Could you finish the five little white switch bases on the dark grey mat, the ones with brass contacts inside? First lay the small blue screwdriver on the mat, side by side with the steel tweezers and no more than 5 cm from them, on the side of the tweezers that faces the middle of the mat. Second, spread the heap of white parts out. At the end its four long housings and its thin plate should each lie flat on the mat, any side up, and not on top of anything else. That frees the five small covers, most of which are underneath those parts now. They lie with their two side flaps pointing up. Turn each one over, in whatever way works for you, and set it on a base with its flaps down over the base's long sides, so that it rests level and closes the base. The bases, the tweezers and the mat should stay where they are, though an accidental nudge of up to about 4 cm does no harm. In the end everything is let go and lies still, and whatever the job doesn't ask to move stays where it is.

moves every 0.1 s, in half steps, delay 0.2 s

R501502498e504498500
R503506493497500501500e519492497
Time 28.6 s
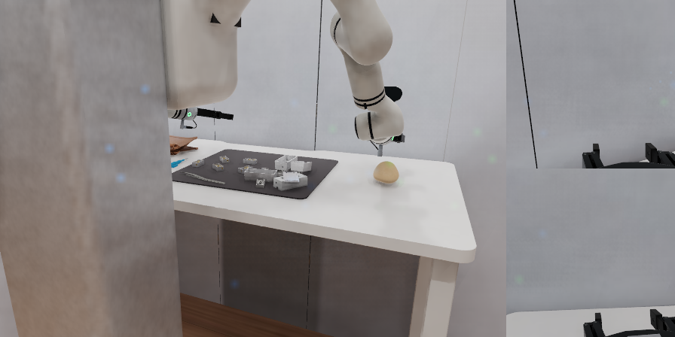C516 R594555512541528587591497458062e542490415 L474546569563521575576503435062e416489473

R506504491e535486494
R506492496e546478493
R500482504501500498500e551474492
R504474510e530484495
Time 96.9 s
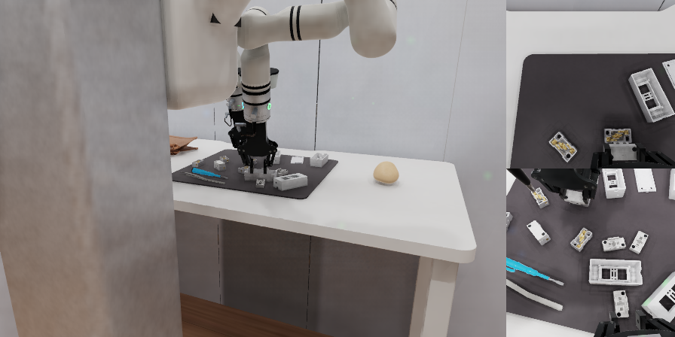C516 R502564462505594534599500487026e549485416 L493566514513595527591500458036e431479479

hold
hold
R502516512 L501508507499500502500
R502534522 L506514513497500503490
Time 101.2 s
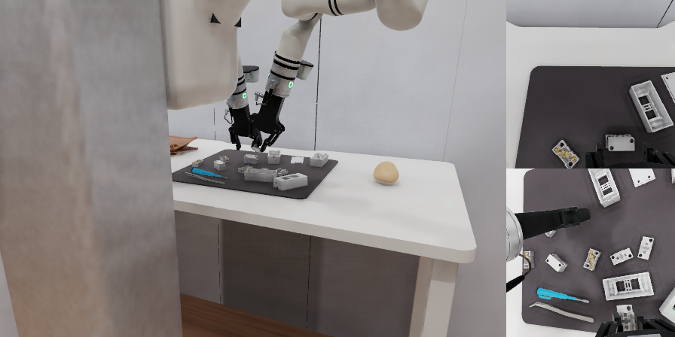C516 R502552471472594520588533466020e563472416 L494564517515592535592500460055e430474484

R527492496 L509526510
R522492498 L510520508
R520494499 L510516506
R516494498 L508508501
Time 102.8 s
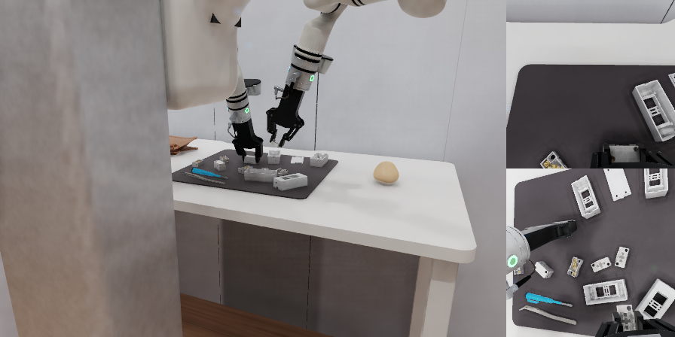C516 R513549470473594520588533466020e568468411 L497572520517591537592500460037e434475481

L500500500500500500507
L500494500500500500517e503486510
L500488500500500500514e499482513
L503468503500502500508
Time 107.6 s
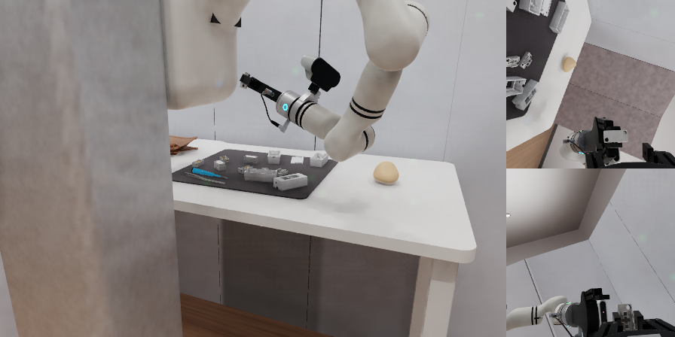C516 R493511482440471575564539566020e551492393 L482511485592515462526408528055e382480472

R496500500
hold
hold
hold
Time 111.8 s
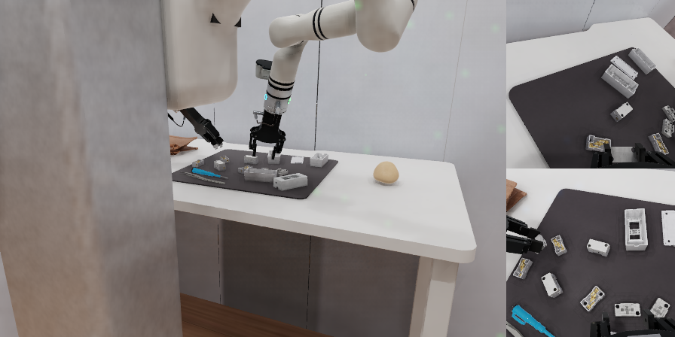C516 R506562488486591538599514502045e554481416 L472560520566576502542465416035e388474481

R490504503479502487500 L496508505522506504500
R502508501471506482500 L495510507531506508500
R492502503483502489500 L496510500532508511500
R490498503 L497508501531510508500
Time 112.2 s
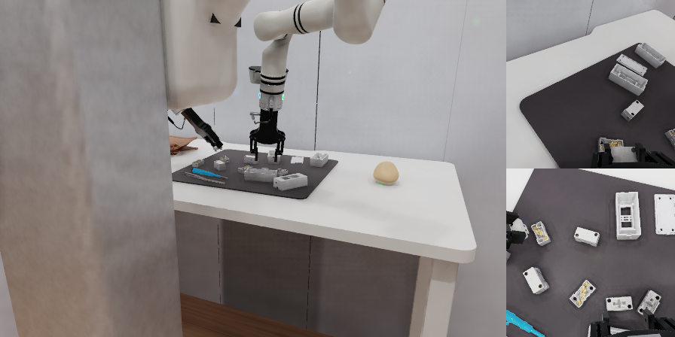C516 R507564488498598522600503496045e546477428 L472563521562577513541483410035e385473480

L501506503520508504500
Re503488508 L502508501506504500500e506494507
Re503488508 L498506499e506494507
R502496505 L499500504
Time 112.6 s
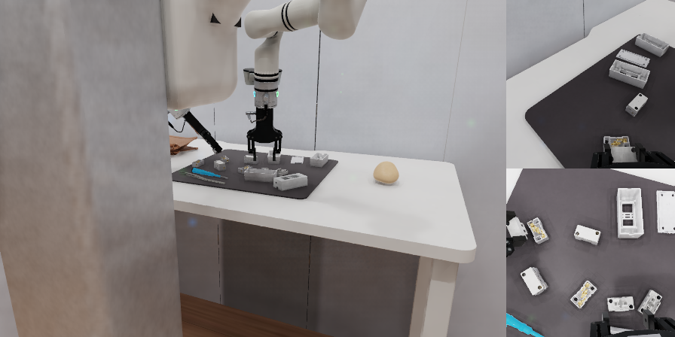C516 R506564488501598517600500496045e541475433 L472565521559577523537500407035e383471481

L500498504
hold
hold
hold
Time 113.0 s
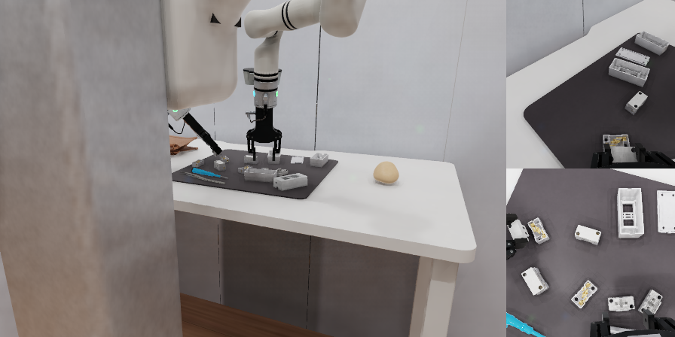C516 R506563488501598518600500496045e541474433 L471565521559577523537500407035e383471481

hold
hold
hold
hold
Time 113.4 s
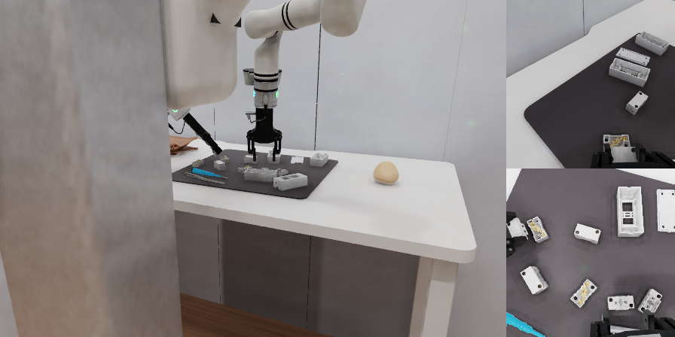C516 R506563488501598518600500496045e541474434 L471565521559577523537500407035e384471482

L507504503
L515510506
L520512504
L518510503
L514506503
L510502502
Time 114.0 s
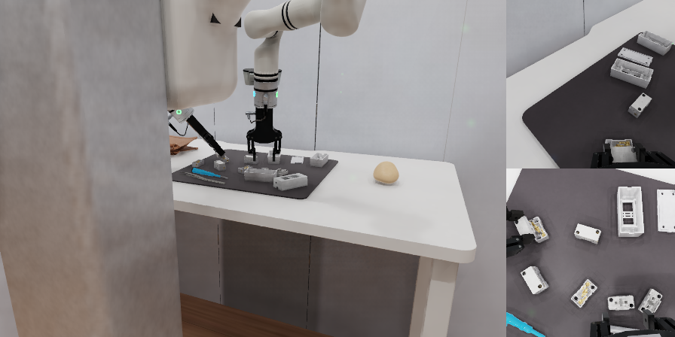C516 R506563488501598518600500496045e541474434 L474567523559577524537500407035e386472482

L508502501
L506502500
L506500500
L506500500
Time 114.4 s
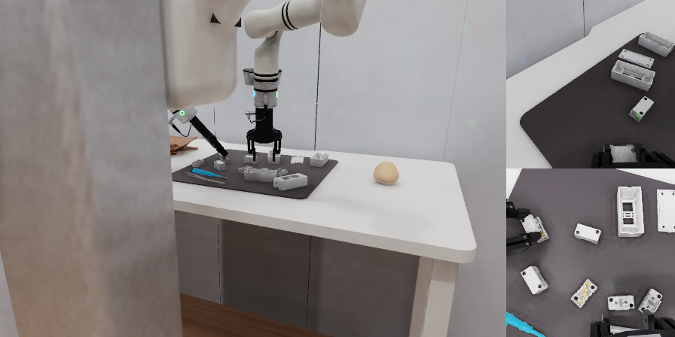C516 R506563488501598518600500496045e541474434 L476568523559577524537500407035e388473482

L508502501
L506502500
L504500500
L504500500
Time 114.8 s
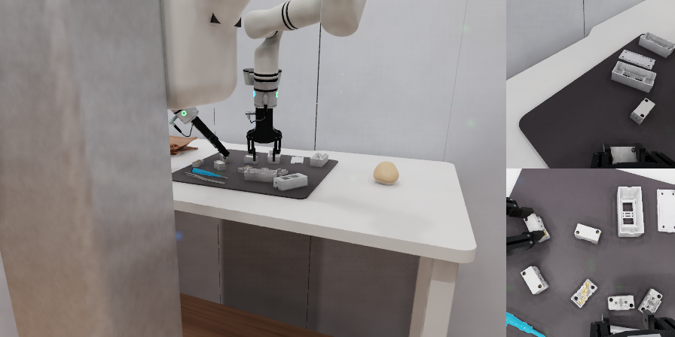C516 R506563488501598518600500496045e541474434 L477568524559577524537500407035e389474483

L504502500499500502509
L504502500
L503502499499500502514
L501502496498500499514
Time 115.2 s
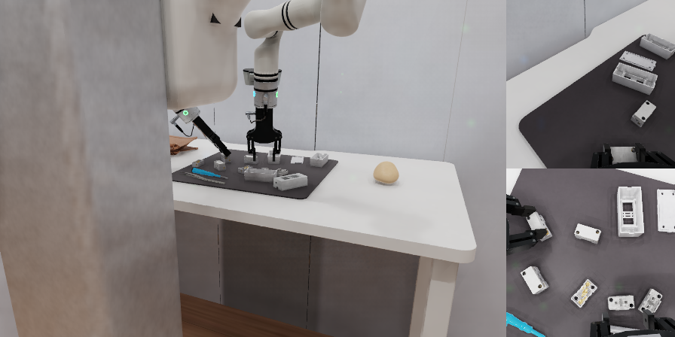C516 R506563488501598518600500496045e541474434 L478568524559577524537500407036e390473483

L500488496500502500509
L497474497
L481458493
L467450487
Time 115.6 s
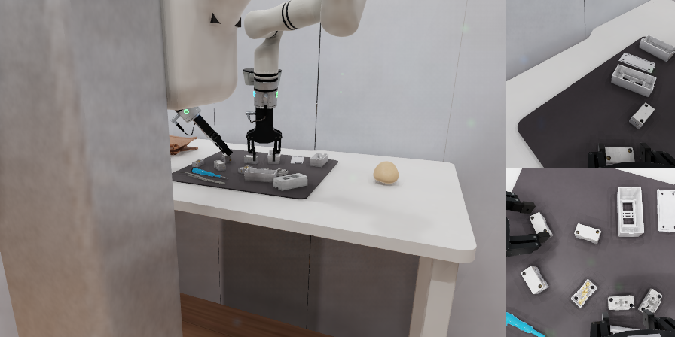C516 R506563488501598518600500496045e541474434 L478566524559577523538499407048e389472484

L469472492
L486492499
L496502499
hold
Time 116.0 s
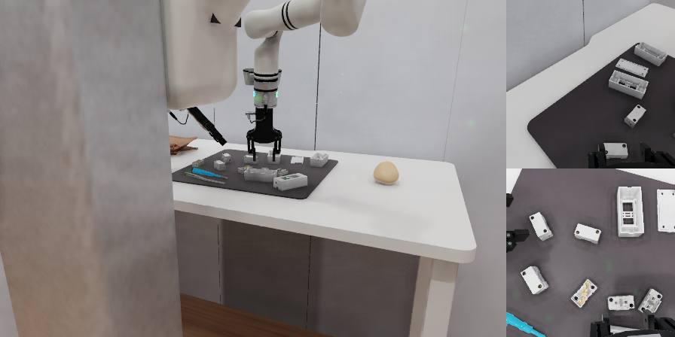C516 R506563488501598518600500496045e541474434 L474559523559577523537500407049e384467484

hold
hold
hold
R512502498503514499500 L491482484
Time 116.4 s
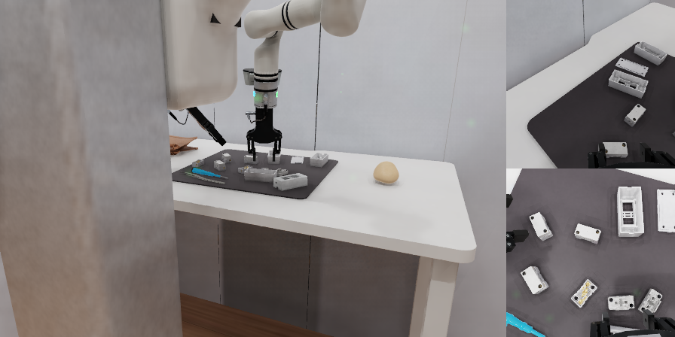C516 R506563488501598518600500496045e542474433 L474559522559577523537500407049e383466484

R523502496508530497500 L482464469
R526504495506530496482 L474452464
R519504495505524498482 L471450460
R513502494505522498489 L474454464
R507504494503518497500 L477460467
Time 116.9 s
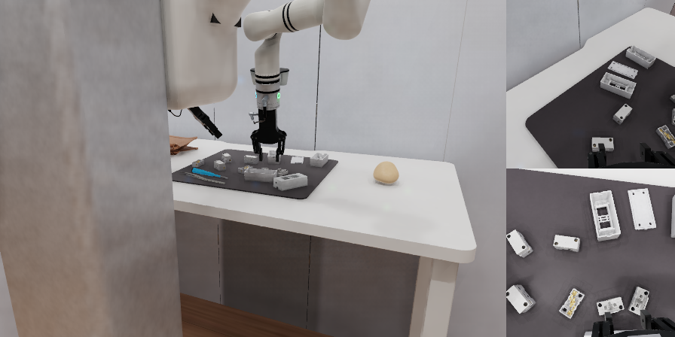C516 R510564488506597521597499477034e542475432 L471551516559577523537499407049e376464481

R503504497503514497500 L479466472e469494475
R501502496503512499500e498496506 L483474478e475498477
R501502496503510499500e501492507 L486480481
R503498503503506499500 L489482485
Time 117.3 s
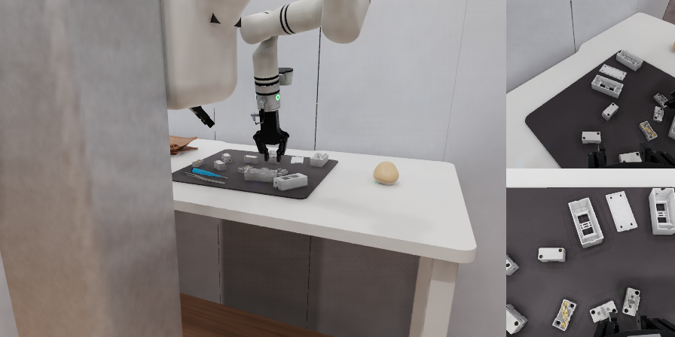C516 R512564487511597523593499464028e542477431 L467543510559577523537500407049e369461476

R504498501503506499500 L491486490
R502500501501506498500 L492488493
R501502498 L494492493
R503500497505516498500 L497496497
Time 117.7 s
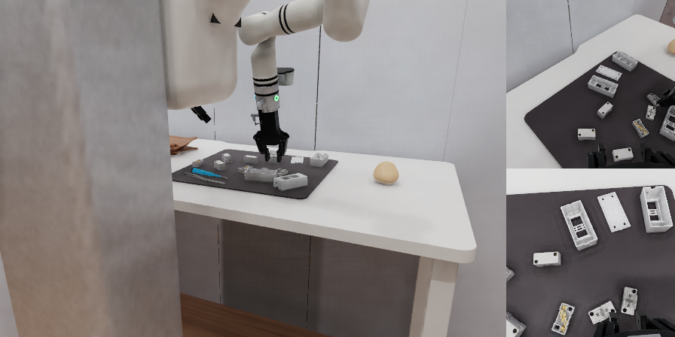C516 R512564487512596524591499458028e542476431 L465539507559577523537500407049e366460474

R510500497508532497500
R507504494508534497500e483504506
R506504496508534497500e479502509
R504500500503516497500
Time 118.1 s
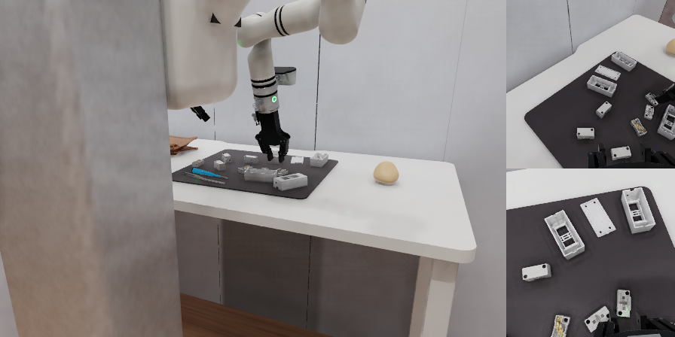C516 R514564487518595526583499444028e540477431 L465539506559577523537500407049e366459473

hold
hold
hold
R500506500510500491500
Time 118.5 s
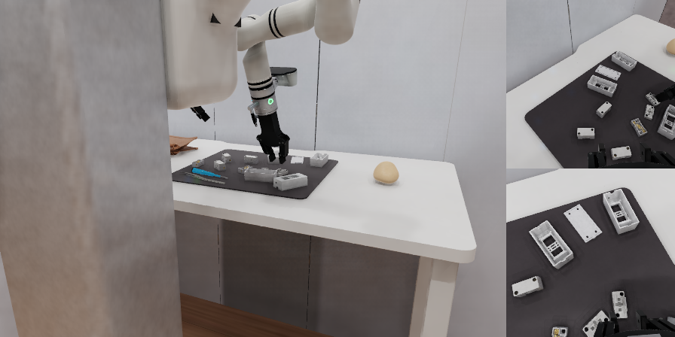C516 R515564487522594526576500435028e537478432 L465539506559577523537500407049e366459473

R500512500519502484500
R497522503513500488500
R503526510509498495500
R510524513e495494507
R511524511e495488513
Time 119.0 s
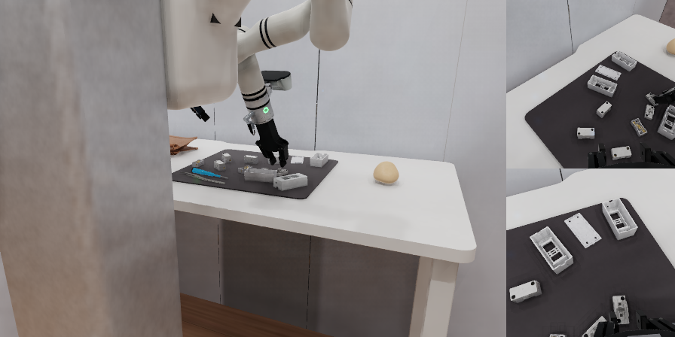C516 R516567488530589535576500435028e534480431 L465539506559577523537500407049e366459473

R512516518
R512516513
R504512506498500499482
R499508502498500499482
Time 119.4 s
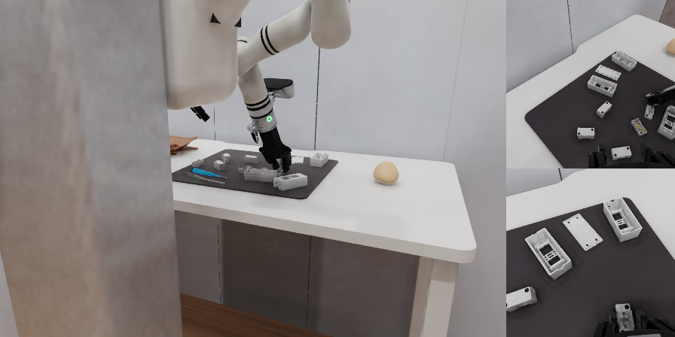C516 R518572490531588536576500434028e534480432 L465539506559577523537500407049e366459473

R497502501500500500489
R497502501502500501490e502492505
R497502501502500501490e502492505
R497502501499498502490
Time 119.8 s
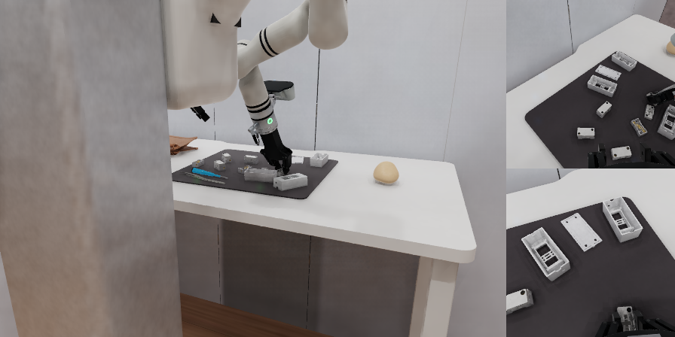C516 R519573491532588535575499434020e533480432 L465539506559577523537500407049e366459473

R497478501
R497456501
R503466503
R507488503
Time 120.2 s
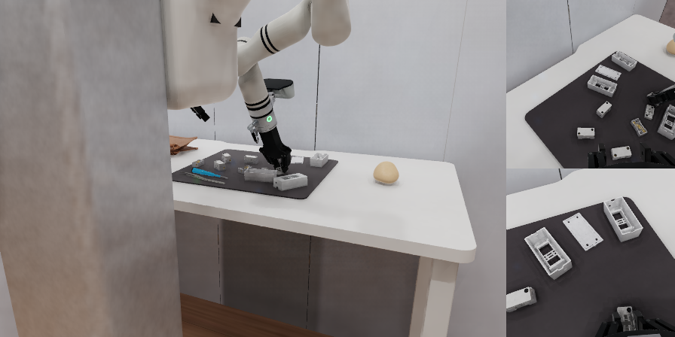C516 R517569490530589535576500435020e534478434 L465539506559577523537500407049e366459473

hold
hold
hold
hold
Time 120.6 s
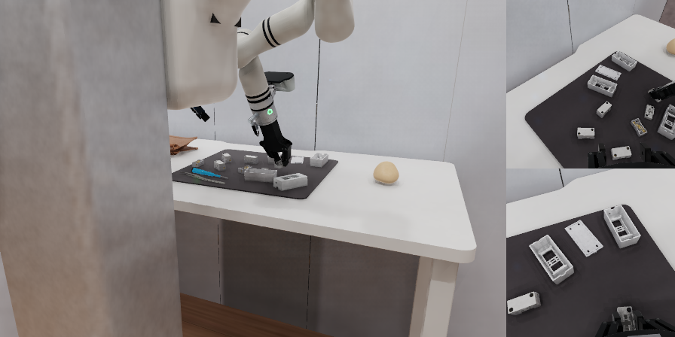C516 R518567491531588536576500435020e536476434 L465539506559577523537500407049e366459474

R493482501498502516490 L506490496493500491500
R484462502497504533490 L514480491484498481500
R493452508498508538490 L516480493483496478500
R496454505496508537490 L517478496483496478500
R493456506498506538490 L517478496481496477500
R492456503498508538490 L516478498481494477500e490538470
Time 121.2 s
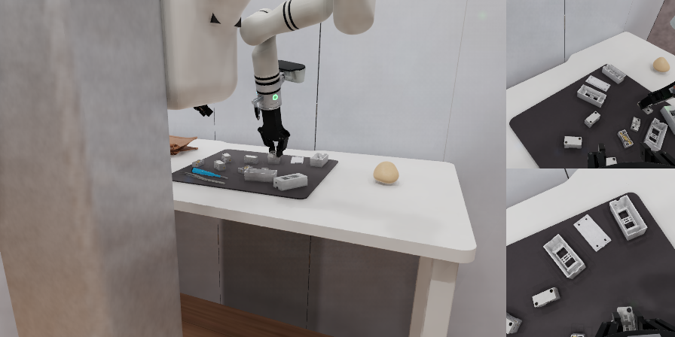C516 R513560491510594533572516433020e546472431 L468535503569571516536486408049e364455474

R493456501496508537490 L516480491477494478500
R490456503496506537490 L517482485477496478500
R491456505496508537490 L520480488479496477500
R492458503496510537490 L520480488481496477500
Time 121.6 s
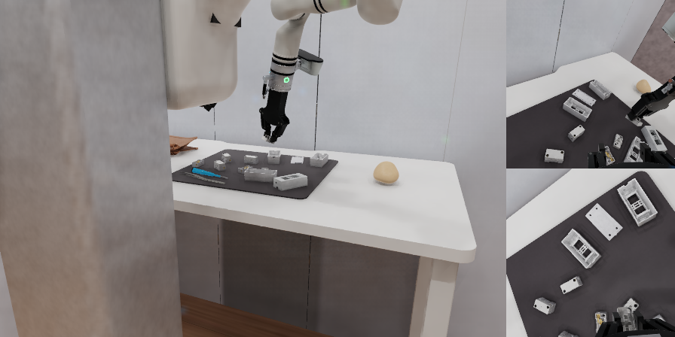C516 R509550492484594530563534430020e557469426 L471530502579561508533469411049e363460470

R490458503495508539490 L520480488479496477500
R490460503495508539490 L518480488479498477500
R490460503493510538490 L520480488481498477500
R487460501493508538490 L519478490481496477500
